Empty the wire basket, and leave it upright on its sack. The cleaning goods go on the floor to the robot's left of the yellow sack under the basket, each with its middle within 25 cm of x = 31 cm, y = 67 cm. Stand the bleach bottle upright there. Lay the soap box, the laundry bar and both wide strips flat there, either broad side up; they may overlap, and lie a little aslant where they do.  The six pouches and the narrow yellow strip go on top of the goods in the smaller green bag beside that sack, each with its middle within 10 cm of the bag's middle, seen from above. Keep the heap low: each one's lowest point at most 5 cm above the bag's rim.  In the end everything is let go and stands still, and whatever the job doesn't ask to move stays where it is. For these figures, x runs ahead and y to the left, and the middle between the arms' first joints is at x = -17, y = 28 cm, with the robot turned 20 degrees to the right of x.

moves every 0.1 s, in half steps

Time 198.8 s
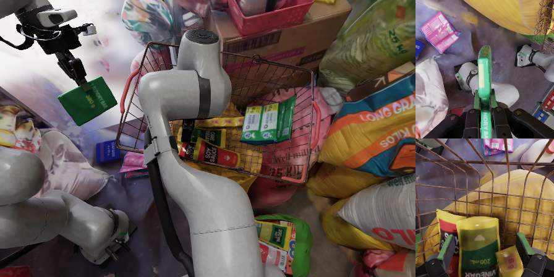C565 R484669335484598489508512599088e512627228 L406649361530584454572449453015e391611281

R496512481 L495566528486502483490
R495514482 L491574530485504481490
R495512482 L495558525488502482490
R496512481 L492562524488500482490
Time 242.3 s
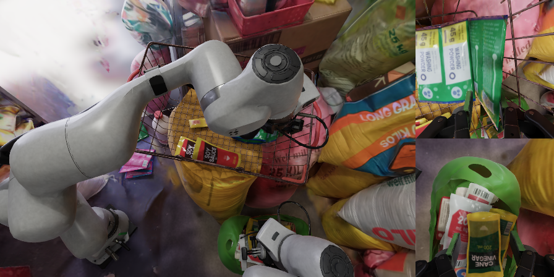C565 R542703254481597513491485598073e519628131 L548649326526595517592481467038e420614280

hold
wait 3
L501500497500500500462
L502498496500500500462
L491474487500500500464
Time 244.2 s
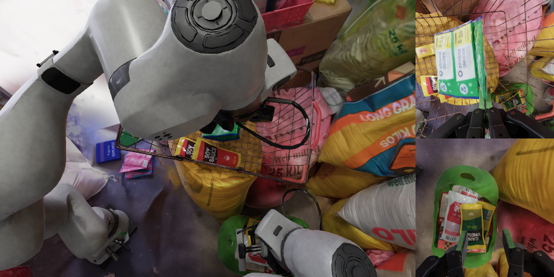C565 R539674258487598517489481598054e519628132 L519613316521594527595486473004e407611268

R475346517 L385378474512494492497
R478348525502502499500 L384384480513492494497
R480352531 L382386483513492494497
R486398529 L417416489509498496497
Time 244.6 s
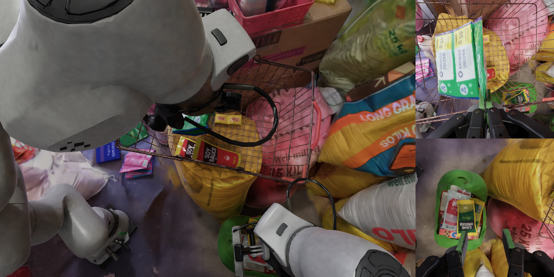C565 R536651259490597520489478597054e519625135 L501598312520592534597487480004e402611263

R492442524 L455446494507502495497
R497480517495504503500 L488472501504506495497
R498498508496504505500 L503486505502508496497
R497500502 L506490505502508496497
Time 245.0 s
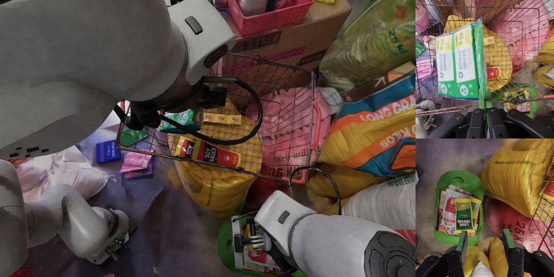C565 R536647262490598519489480597054e520622140 L496594311520592535597486482004e401611262

R497498499 L505490504502508496497
R497496499 L507490503502508496497
L507490500502508496497
L507492495501506497497
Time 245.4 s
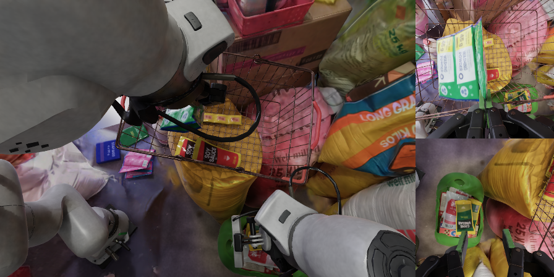C565 R535646262489598519490480598054e520622140 L497593313521591536597486479004e401611262

L504496492
L502496492
L501498494
L501498497
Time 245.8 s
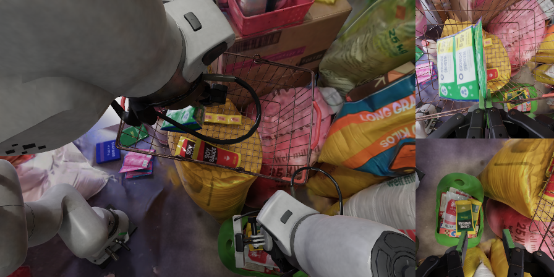C565 R536646262488597519491480598054e520622140 L497592312522591536596486478004e401611262

hold
hold
hold
hold
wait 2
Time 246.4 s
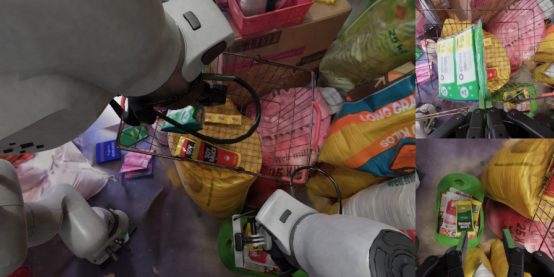C565 R535646262488598519491480598054e520622140 L497592312522591535596485477004e401611262

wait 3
R496456512501500497500 L490474500500498500497
R492412524 L481448501501496502497
R489392537501498497500 L456442513503492505497
R487390548 L440444529506490505497
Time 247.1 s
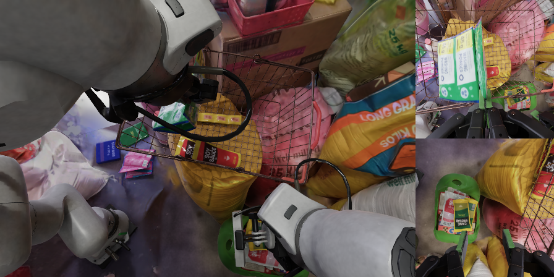C565 R534636264488597521490478597054e521620144 L492587311522591536597486478004e403611264

R488402557498498497500 L429454546507486507497
R491436547 L447472543506490508497
R491446554497500495500 L439480546507488510497
R491452562 L434486549507486510497
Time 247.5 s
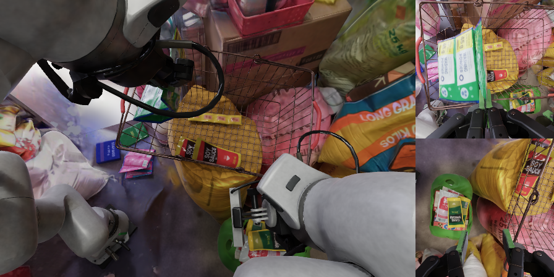C565 R533625271489597520489479597054e522615155 L483582315518591538598488483004e404611266

R490446567 L422488556508484512497
R492454556498498497500 L429490548508486512497
R492464566 L421492547508484512497
R490472574 L412496545508482512497
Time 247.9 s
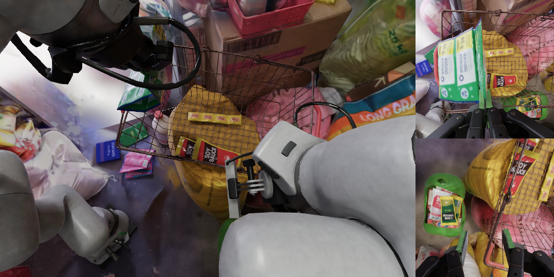C565 R532619280490598520488479597054e522613167 L475580322514591540599490488004e404611267

R488476586498500497500 L399498547509480513497
R490482570 L409502540509482513497
R487490574 L407512541506480515497
R487498577498500497500 L406522543504478517497
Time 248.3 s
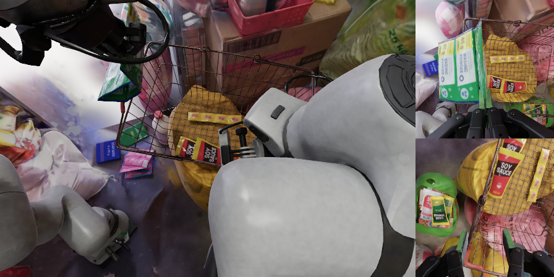C565 R530617292492598519488480597054e522611179 L464579328509591541600492495004e401611266

R484502583 L398528550504474519497
R487502569 L413526542504478517497
R484508572498500497500 L414534541502476518497
R480514574 L413540542500474517497
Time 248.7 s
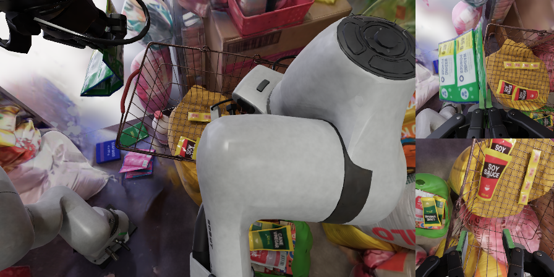C565 R527619303493598518487481597054e522612189 L454582334502591540600496505004e398610265

R476520579 L407546549498470518497
R482516566 L421540540498476516497
R481520568501502497500 L422546541497474517497
R478524571 L424552542496472515497
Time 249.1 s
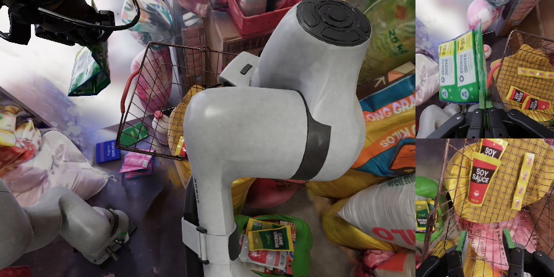C565 R523623312493599516487483598054e521613198 L445587341494593536599500516004e397610264

R474528576 L421558547494468516497
R479524565501502497500 L432552539496472515497
R479530565 L435556539495470513497
R477534566 L438560540495468513497
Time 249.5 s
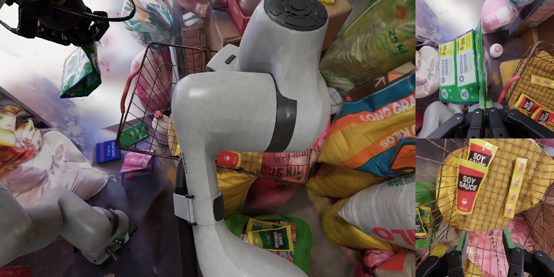C565 R518628321493599514487485598054e520615206 L436594347486595529596505527003e396610264

R474538571502502496500 L434568545493464512497
R480532560 L445556537496470512497
R481536557501504494500 L447562539495470511497
R482540558501504494500 L448566538493470512497
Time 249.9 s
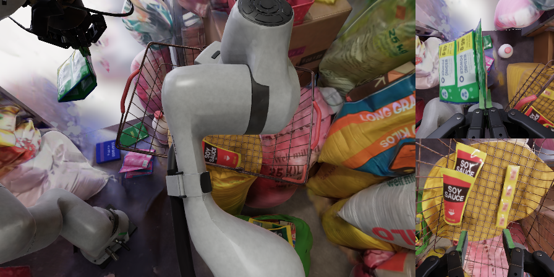C565 R512635329493599513488486598054e519618213 L429602353481596521592510539003e395610265

R480546562501504494500 L444572543492466513497
R486538553503502493500 L453562537493472512497
R489544551503502493500 L457566539493470512497
R492550549503502493500 L459570543493470512497
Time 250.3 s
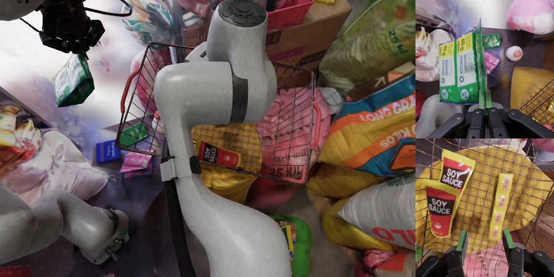C565 R506642336493599512488487598054e517621219 L423611358476596513586514550003e395610266

R492556549503504493500 L457576546491468511497
R498550540503504493500 L462566540492472510497
R503546529503502493500 L467560537492476510497
R510540518503502493500 L473552531496478508497
